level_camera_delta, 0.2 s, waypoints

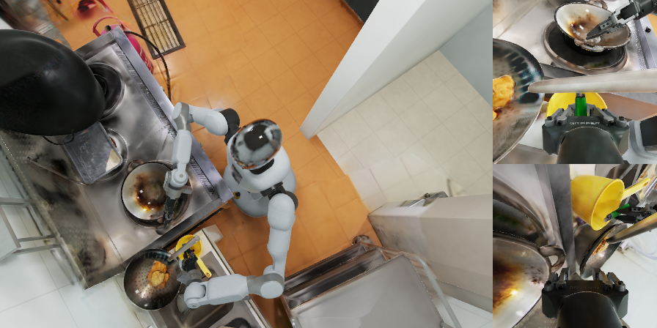R -443 1420 -51, -34 52 -78, 39 -67 -62, 44. L -326 1460 -197, -35 76 55, 69 -19 70, 24. Camera 1754, 0 98 19, 100 0 0

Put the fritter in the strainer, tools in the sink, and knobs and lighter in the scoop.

R486496550495519473501 L500500501500500500476
